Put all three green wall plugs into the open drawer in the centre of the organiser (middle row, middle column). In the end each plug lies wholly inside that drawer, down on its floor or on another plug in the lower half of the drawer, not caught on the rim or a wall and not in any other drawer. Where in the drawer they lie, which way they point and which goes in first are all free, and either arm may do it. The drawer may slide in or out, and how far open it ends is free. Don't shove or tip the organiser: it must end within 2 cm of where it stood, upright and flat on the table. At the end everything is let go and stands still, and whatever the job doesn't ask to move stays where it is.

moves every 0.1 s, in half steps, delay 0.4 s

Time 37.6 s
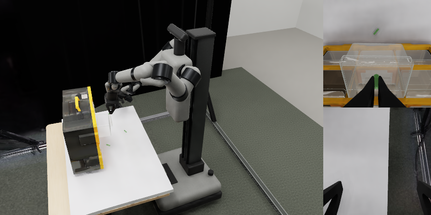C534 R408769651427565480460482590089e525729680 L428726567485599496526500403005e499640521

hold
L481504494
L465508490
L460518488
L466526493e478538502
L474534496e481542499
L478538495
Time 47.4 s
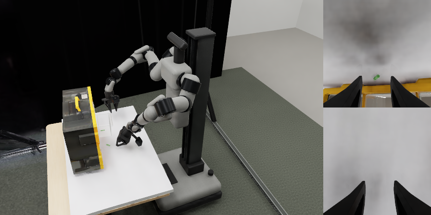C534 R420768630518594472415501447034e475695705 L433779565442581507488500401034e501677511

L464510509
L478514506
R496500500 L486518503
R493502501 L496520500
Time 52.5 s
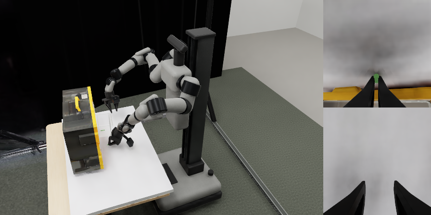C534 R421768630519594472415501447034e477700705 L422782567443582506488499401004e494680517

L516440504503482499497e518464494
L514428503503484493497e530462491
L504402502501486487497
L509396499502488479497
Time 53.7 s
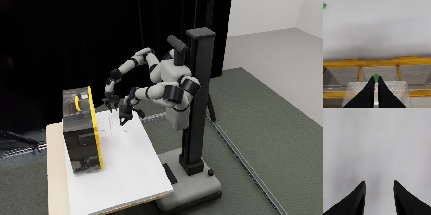C534 R421768630519594472415501447034e477700705 L440745569466594493520500402004e511660512

L455456494503494486497
L458468496503496488497
L475482498
L486488503
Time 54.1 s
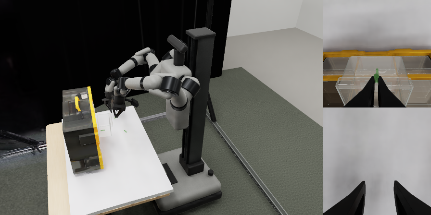C534 R421768630519594472415501447034e477700705 L434731568479598494525500403004e507653517

L498494504
L498494504
L497496503
L497498501
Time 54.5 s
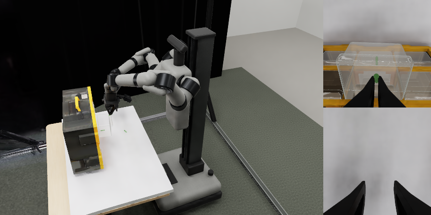C534 R421768630519594472415501447034e477700705 L427727567486599495528499404004e502651521

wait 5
L485504494
L469508487
L463520485
L469534485500500500497e477538497
L475540488e479542493
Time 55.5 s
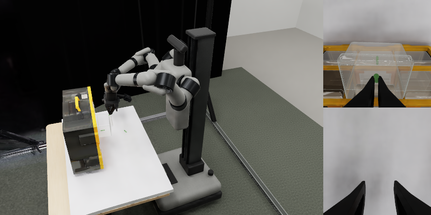C534 R421768630519594472415501447034e477700705 L427726567486599495527499404004e502651521

L477544488
L483552493
L484556496
L489566495
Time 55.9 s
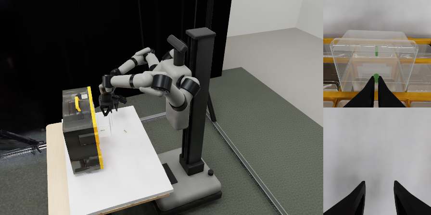C534 R421768630519594472415501447034e477700705 L420728564485599496527500404004e498654522

L487568495
L489562495
L491552496
L496530500
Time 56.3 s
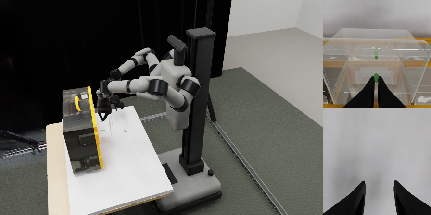C534 R421768630519594472415501447034e477700705 L417736563485599496526500403004e494661522

L499516497
L499508497
L496504498
L496504498
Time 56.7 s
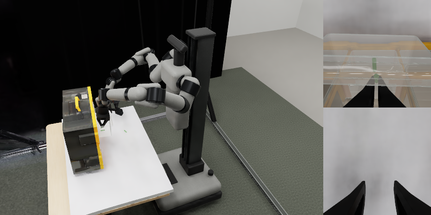C534 R421768630519594472415501447034e477700705 L415746563486599496527500404004e492669522

L497504497e499494502
L501508498e499494502
L502506501
L500506500
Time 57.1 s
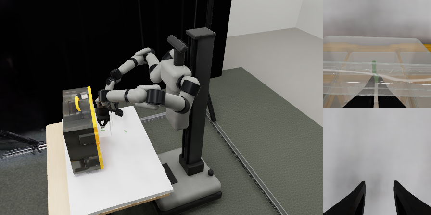C534 R421768630519594472415501447034e477700705 L415746563486599496527500404004e492670521

L502506501
hold
R500500500500500500494 L500502500500500500525
R500502500500500500494 L500502500500500500525
L500504500500500500519
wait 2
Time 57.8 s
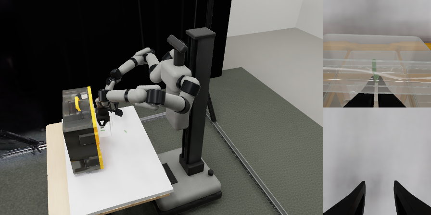C534 R421768630519594472415501447033e477700705 L415747562485599496527500404007e492671521

hold
hold
L506480502
L510458502
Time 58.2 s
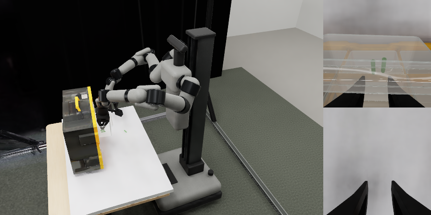C534 R421768630519594472415501447028e477700705 L414747562485599496527500404027e492670521

L512438503e516446502
L510428502e520440504
L514426502
L518426499
L525450491
L528466485501500498500
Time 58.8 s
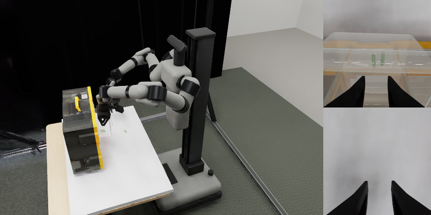C534 R421768630519594472415501447028e477700705 L416739563486599495527499404027e494665521

R511506483502500501500 L545492464502496496500
R525510465505498504500 L560506449502494496500
R537512446508492507500 L579518424503492497500
R541514441509490506500 L586522412503490499500
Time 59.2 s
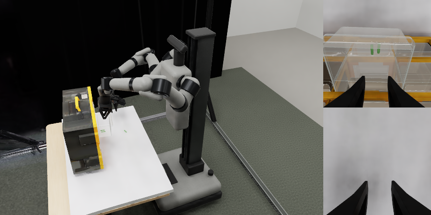C534 R421768630519594472415501447028e476700705 L420728562485599495528499404027e499658520

R540514439510490506500e412400456 L595530405503488497500e611536446
R540514439510492508500e403388435 L599530406504490495500e613544455
R532504442513490512500 L593524408503492497500
R531506439513488512500 L590522407503490497500
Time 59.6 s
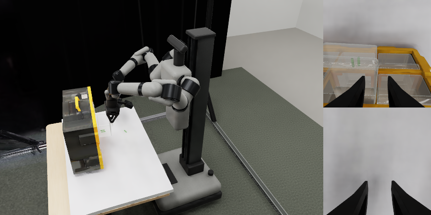C534 R426770623517595476416501446028e472695703 L433730552488599495531499405027e511661512

R549524444513490505500 L587530414505490493500
R553530448511492505500 L578530424505490493500
R540524456507494505500e454476417 L558522444504494495500
R534520464506494502500e463472420 L543518459504496495500
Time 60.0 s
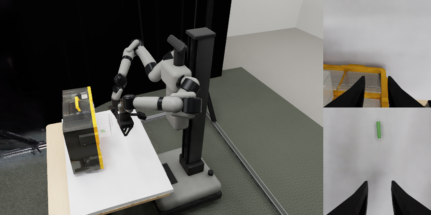C534 R433770610512598482418499442028e457679691 L453737533493600496537499407027e532671503

R514510482506496502500 L520508478
R498502488 L506502492
R494502498
R496502498
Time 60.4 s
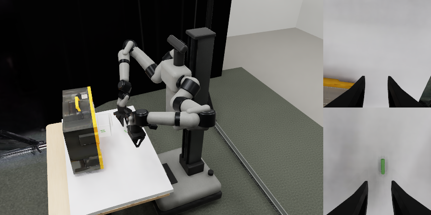C534 R442774600510599488421501439028e447674677 L467742519499600498542499409027e547685501

R497502497
hold
hold
hold
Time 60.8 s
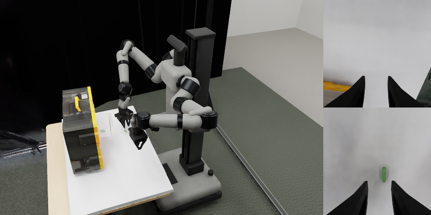C534 R444775599510599490422502438028e445672671 L469743517499600498543499410027e549687502

hold
R496514498
R492528499
R494536500
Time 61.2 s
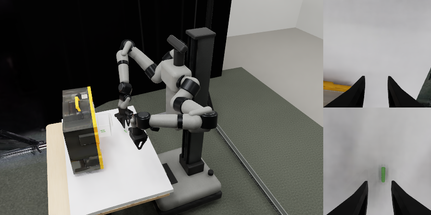C534 R443775598510599490422501438028e445672671 L469743517499600499543499410027e549687502

R499540502e487498469
R502536501e487494464
R501532503
R497522497
R502522501
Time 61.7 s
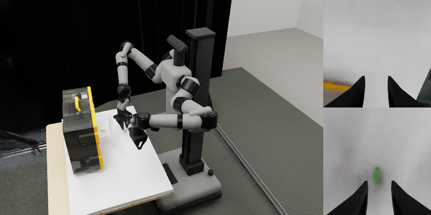C534 R441779598508599490421500438028e444674669 L469743517499600499543499410027e549687502

R506516500e496500488
R504510502e497496490
R502508501
R503508503
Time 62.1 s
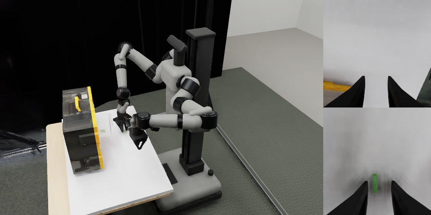C534 R440783598508599490421500438028e442673665 L469743517499600499543499410027e549687502

R503508503
R503508503
R503508503
R503508503
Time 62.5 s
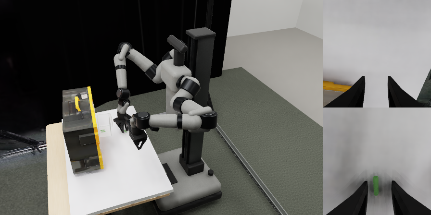C534 R440784598508599490422500438028e442673664 L469743517499600499543499410027e549687502

R503508503498500499472
R503508503498500499472
R503508503501498498484
R506508502
R506508502
R505508504
R505508504
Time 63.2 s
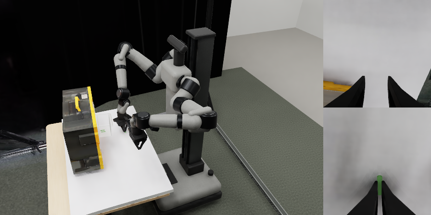C534 R440784598508599489421500438004e442673664 L469743517499600499543499410027e549687502

R506508502
R505508504
R505508504
R505508504
R505508504
R506508502
R505508504
R506482502501494498496
R506458500502490501496
R506416491503476503496
R500386483504466506496
R499372476503458508496
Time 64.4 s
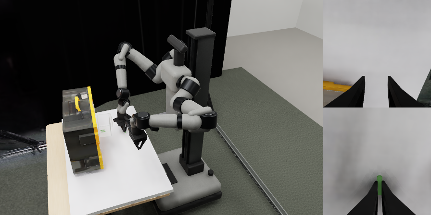C534 R440783598508599490422500438004e442671664 L469743517499600499543499410027e549687502

R496376477504456510496
R494392472506456511496e536446512
R492406467505458513496e527462507
R486424460504456512496
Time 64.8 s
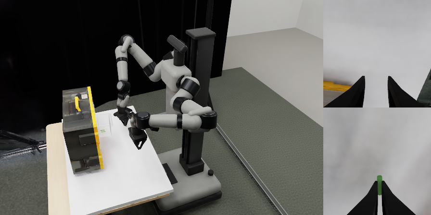C534 R442767597509599494434502425004e446660664 L469743517499600499543499410027e549687502

R478432454505456513496
R464436444505448515496
R458442438507442516496e491506470
R448446436504440517496e482520471
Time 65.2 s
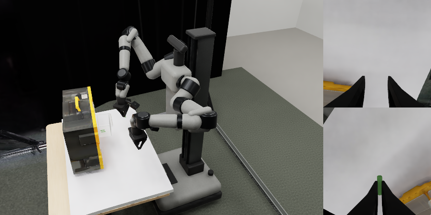C534 R442747591503600500459501409004e452648665 L469743517499600499543499410027e549687502

R450458437502442512496
R461476458503456508496
R469484470503468508496
R487496488503482503496e488524493
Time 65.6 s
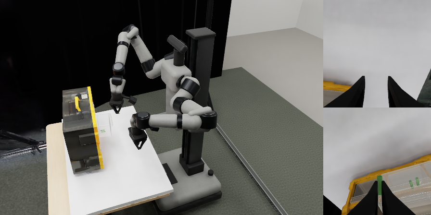C534 R434733578492600500495500400004e452645659 L469743517499600499543499410027e549687502

R497504497502494501496e488524502
R502508505
R498502506
R496500505
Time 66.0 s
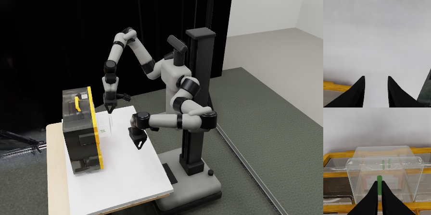C534 R426726569486599497523500403004e450647653 L469743517499600499543499410027e549687502

R496502505
R498502504
hold
hold
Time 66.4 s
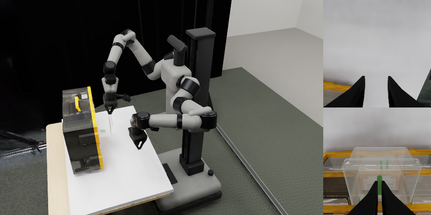C534 R427727568487599497525501403004e449649653 L469743517499600499543499410027e549687502

hold
hold
R486506497
R473510493500498500496
